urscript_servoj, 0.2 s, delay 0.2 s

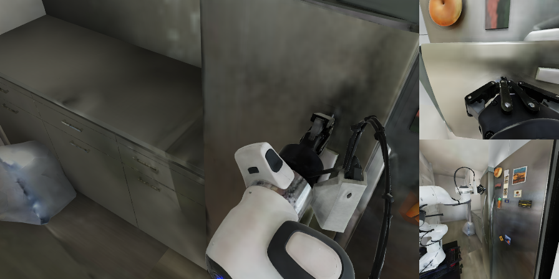R joints 68 -56 -43 -123 -121 144 -11, 568 -22 508, 99 -8 13, 13 1 -99, 0. Camera 41 -87 905, 63 38 -68, 51 -86 0
servoj([1.1848, -0.9718, -0.7521, -2.1464, -2.1158, 2.5060, -0.1966])
rq_move(255)

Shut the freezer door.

servoj([1.2564, -0.9325, -0.8411, -2.0707, -2.1095, 2.5743, -0.2366])
